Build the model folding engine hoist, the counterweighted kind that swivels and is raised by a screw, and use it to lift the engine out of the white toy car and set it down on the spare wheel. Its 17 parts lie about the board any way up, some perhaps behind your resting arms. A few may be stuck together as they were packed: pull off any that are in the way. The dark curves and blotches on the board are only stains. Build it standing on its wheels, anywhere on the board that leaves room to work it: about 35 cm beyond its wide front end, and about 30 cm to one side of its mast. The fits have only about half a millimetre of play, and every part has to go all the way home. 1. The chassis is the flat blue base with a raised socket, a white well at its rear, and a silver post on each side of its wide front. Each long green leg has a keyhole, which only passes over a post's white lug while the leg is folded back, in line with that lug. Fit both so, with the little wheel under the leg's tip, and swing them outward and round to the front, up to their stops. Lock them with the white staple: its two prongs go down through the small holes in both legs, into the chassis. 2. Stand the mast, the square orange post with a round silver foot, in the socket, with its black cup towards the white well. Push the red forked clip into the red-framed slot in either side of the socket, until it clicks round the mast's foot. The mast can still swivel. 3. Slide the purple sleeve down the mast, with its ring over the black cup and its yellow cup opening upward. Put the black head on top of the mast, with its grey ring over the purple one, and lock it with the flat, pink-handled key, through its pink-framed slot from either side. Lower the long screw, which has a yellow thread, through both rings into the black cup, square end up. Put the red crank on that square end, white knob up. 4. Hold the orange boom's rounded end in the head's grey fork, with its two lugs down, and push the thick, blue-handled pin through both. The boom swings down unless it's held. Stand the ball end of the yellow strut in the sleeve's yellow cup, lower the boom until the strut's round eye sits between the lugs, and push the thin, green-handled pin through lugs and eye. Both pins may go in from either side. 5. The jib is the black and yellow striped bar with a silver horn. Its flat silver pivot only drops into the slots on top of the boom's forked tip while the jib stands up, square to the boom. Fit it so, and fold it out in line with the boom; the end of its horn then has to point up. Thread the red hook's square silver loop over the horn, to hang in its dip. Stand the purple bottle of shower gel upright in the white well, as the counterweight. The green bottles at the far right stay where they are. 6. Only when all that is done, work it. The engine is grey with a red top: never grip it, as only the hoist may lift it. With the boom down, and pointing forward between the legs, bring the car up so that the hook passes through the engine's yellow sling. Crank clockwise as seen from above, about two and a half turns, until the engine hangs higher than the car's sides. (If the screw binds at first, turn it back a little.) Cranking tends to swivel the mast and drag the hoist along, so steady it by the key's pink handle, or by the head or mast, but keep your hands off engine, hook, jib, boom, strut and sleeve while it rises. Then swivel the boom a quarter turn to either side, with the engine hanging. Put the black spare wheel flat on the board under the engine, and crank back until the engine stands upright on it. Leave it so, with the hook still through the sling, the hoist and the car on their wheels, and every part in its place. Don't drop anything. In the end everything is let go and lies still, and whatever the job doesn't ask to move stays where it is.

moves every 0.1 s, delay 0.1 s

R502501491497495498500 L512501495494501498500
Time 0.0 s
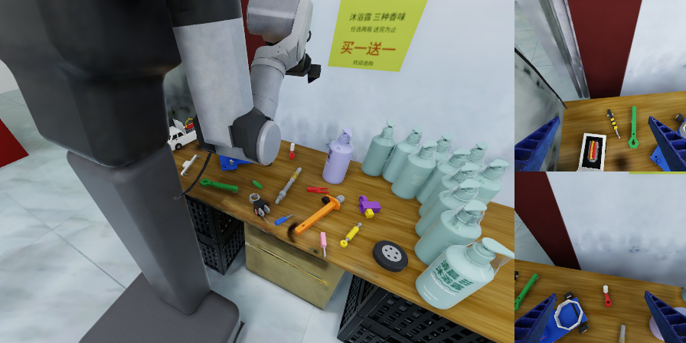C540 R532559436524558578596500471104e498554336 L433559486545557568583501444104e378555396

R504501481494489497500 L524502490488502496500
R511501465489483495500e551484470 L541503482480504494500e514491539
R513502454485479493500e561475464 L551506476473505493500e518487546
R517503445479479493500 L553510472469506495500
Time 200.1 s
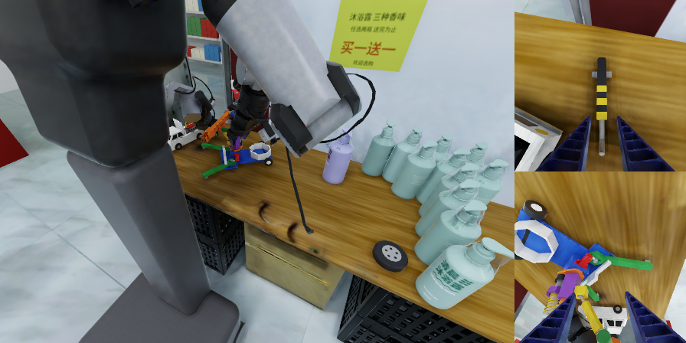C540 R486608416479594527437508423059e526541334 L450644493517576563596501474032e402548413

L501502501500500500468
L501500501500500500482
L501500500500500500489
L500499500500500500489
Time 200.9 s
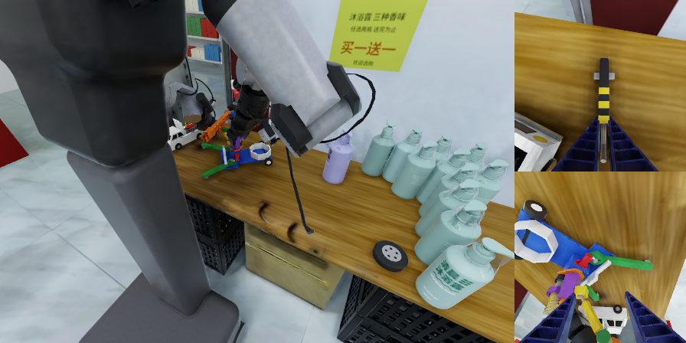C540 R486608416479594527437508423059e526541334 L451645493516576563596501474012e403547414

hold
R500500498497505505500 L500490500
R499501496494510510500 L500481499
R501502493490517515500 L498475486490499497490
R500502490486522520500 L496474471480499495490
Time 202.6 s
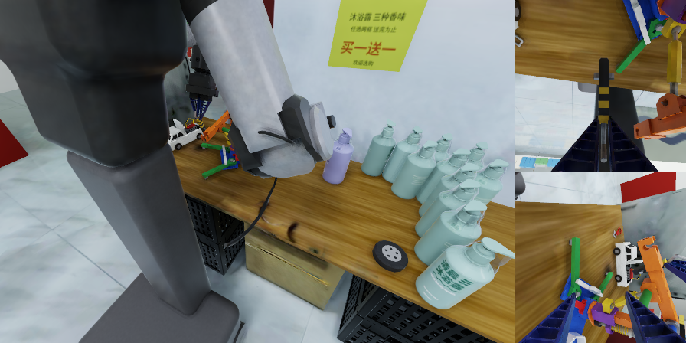C540 R483607404419545537473415545059e512548321 L450590427481588457594504465012e404525438

R501503491488517516500 L503457454488509508490
R501503494492512511500 L506458454493510503490
R501502497496507506500 L510472460500512495490
R500503497498502502500 L513485470505512490490
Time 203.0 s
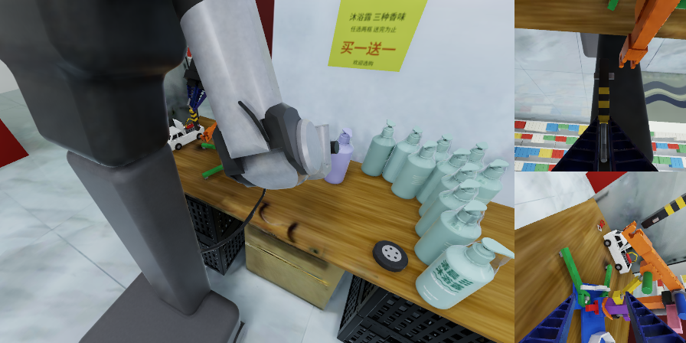C540 R484608402419536547498418558059e508549317 L453574407471583452587502451012e411514442

L509497484504507493490e504483505
L504503496501503498490e504481506
L499506505
L500505502
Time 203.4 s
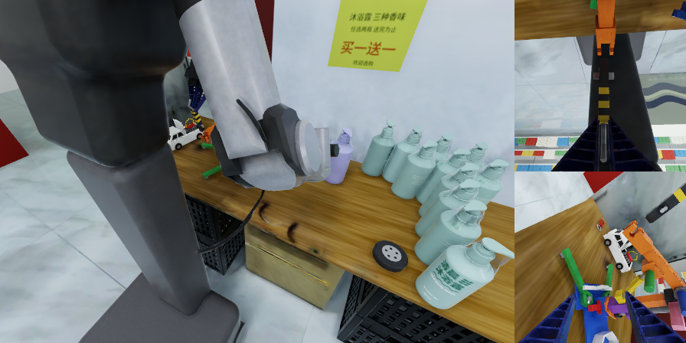C540 R484608402419536547498419558059e508549317 L455575405472585455585500447012e413510443

L501502501
Le500492503
Le500492503
hold
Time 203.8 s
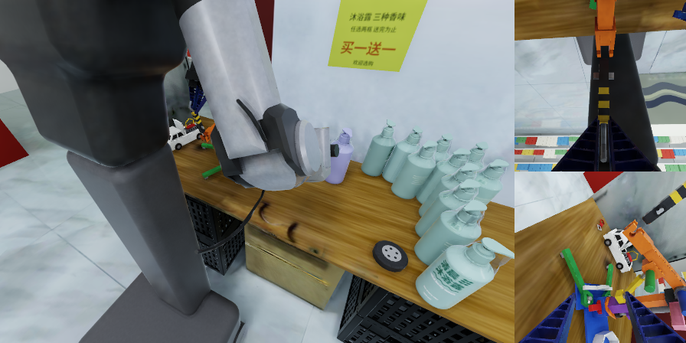C540 R484608402419536547498419558059e508549317 L455575405472585455585500447012e413509443

hold
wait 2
L501501500
L503503500501500501490
L504504499501499502490
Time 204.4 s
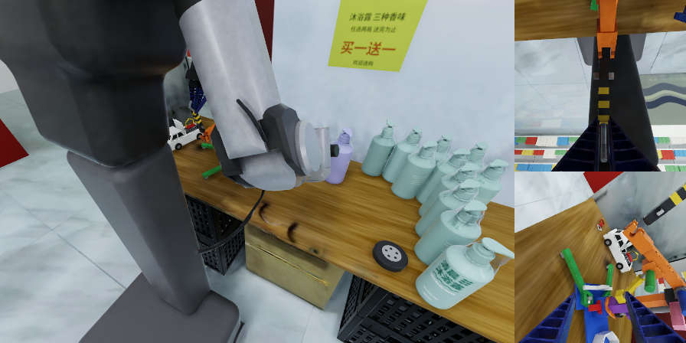C540 R484608402419536547498419558059e508549317 L456576405472585456585501447012e414507443

L504503499e510487499
L502502500e507487501
L500501503
hold
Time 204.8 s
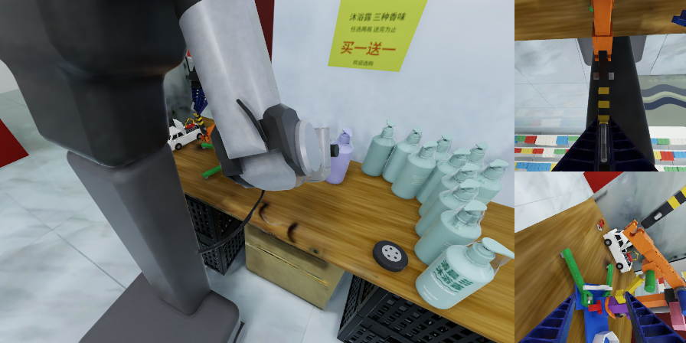C540 R484608402419536547498419558059e508549317 L457577405471585456585502448012e416505443

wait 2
L500501500
L500502500
L500503500
L501503500e504492500
L501503500e505490500
L500503503
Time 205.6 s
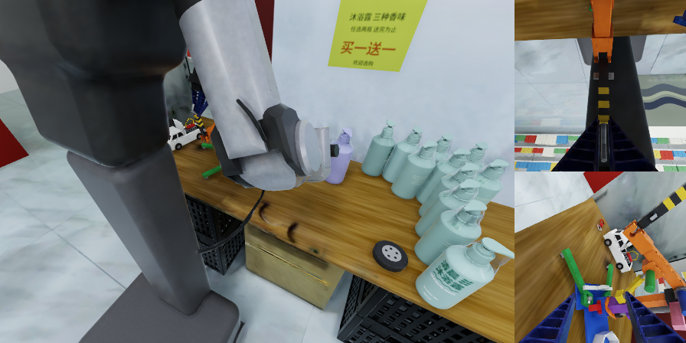C540 R484608402419536547498419558059e508549317 L457578404471585456585502448012e417504443

L500504502
L500504501
L501505501
L501507501e505497498
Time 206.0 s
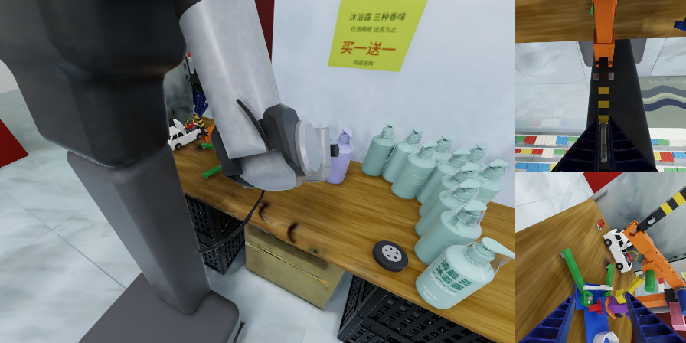C540 R484608402419536547498419558059e508549317 L457579406471585456585502448011e417503443

L501506500e505496498
L500505501
L501506500
L501505500
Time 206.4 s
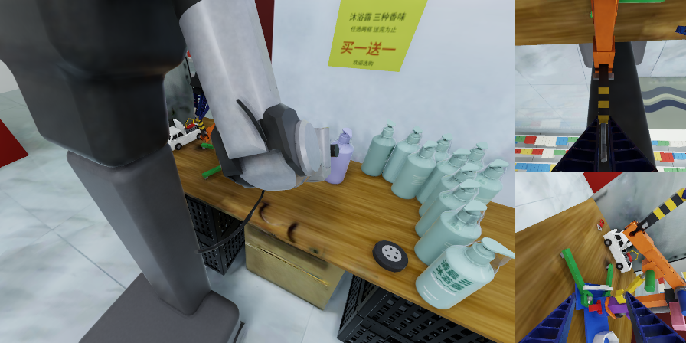C540 R484608402419536547498419558059e508549317 L457582406471585456585502448011e418503442

L500505501
L500505501
L500505500
L501505500
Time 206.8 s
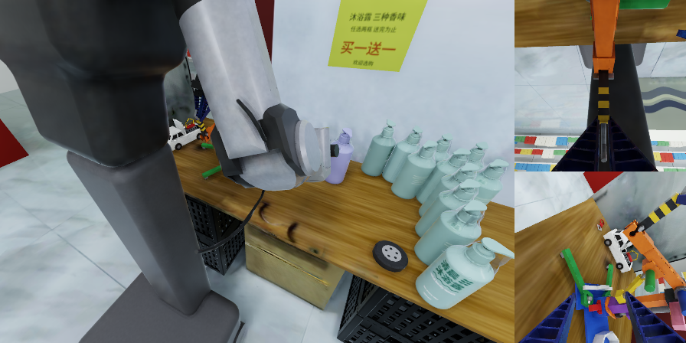C540 R484608402419536547498419558059e508549317 L457583406471585456585502448011e419504442

L501505500
L501505501e504498498
L501506501e504498498
L501507502
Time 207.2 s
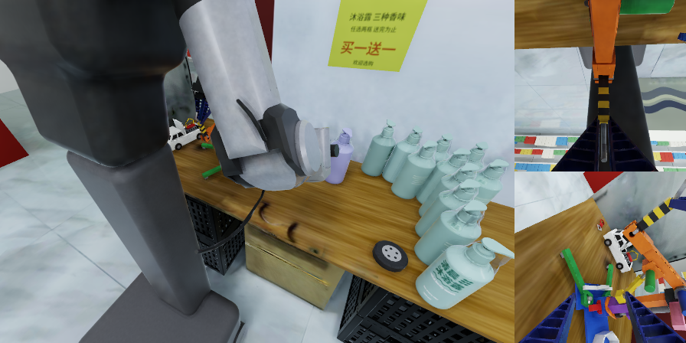C540 R484608402419536547498419558059e508549317 L458586407471585456585502448012e419504441

L501507501
L500504500
hold
hold
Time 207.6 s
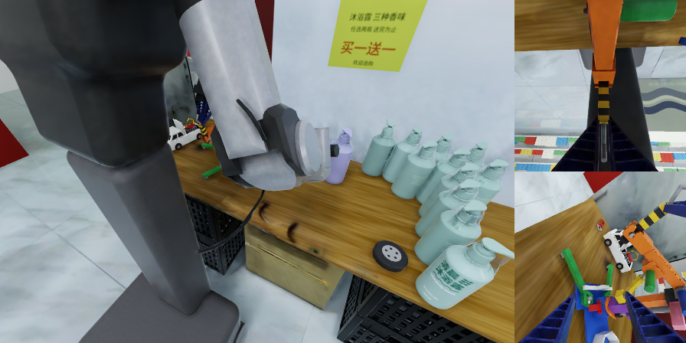C540 R484608402419536547498419558059e508549317 L458587407471585456585502448012e419504441

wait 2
L498502497506500497509
L496503495511500494500
L494503493513502492500
L493504492513502492500
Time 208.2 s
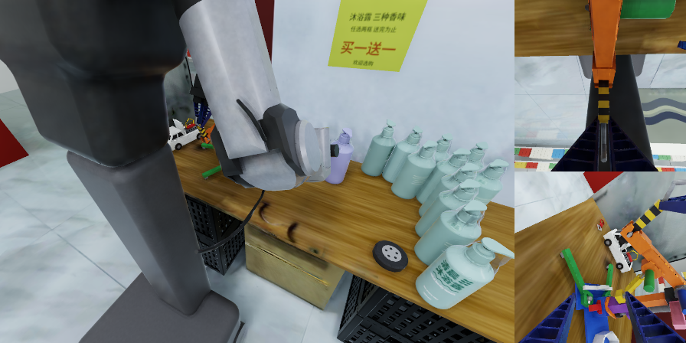C540 R484608402419536547498419558059e508549317 L457589404479593469586503449012e416500444

L493506491513502491500
L492508491513502491500
L492510492513502492500
L492511492513502492500
